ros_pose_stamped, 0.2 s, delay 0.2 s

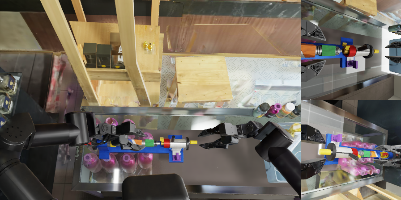R 359 -235 154, -1 68 -73, 100 8 6, 34. L 359 32 119, 2 -69 -72, -100 -2 -1, 45. Camera 52 12 1342, 39 -1 -92, 2 -100 2
right_pose: {position: {x: 0.3591, y: -0.2347, z: 0.1541}, orientation: {x: -0.624, y: -0.691, z: -0.267, w: 0.248}}
right_gripper: {position: 0.0340}
left_pose: {position: {x: 0.3588, y: 0.0323, z: 0.1187}, orientation: {x: 0.661, y: -0.650, z: 0.270, w: 0.260}}
left_gripper: {position: 0.0451}

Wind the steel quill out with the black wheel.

right_pose: {position: {x: 0.3609, y: -0.2415, z: 0.1429}, orientation: {x: -0.649, y: -0.656, z: -0.268, w: 0.276}}
right_gripper: {position: 0.0348}
left_pose: {position: {x: 0.3586, y: 0.0322, z: 0.1188}, orientation: {x: 0.661, y: -0.650, z: 0.270, w: 0.260}}
left_gripper: {position: 0.0453}
